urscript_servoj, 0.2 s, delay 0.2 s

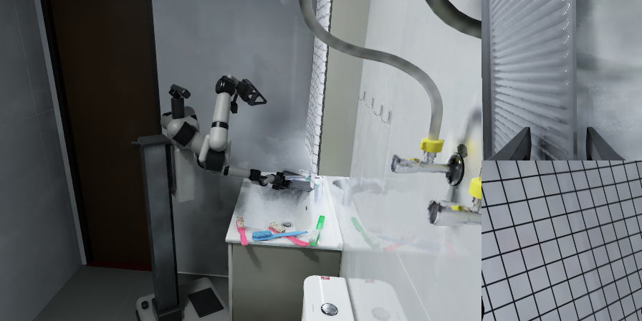R joints 39 93 134 -118 24 -47 -91, 327 -247 577, 91 0 -41, 12 96 27, 89. L joints -5 -12 -24 -67 -77 24 -9, 667 -19 -1, 89 -8 -45, -46 -19 -87, 31. Torso joints 686. Base. Camera -457 -1594 851, 43 84 -34, 89 -46 0
servoj([0.6882, 1.6253, 2.3415, -2.0632, 0.4210, -0.8170, -1.5941]) # right
rq_move(3) # right
servoj([-0.0907, -0.2144, -0.4223, -1.1630, -1.3467, 0.4273, -0.1576]) # left
rq_move(167) # left
set_torso([0.686])
set_base([0.000, 0.000, 0.0000])

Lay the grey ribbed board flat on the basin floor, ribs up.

servoj([-0.0950, -0.2095, -0.4305, -1.1871, -1.3424, 0.4293, -0.1703]) # left
rq_move(254) # left
set_base([0.000, 0.000, 0.0002])
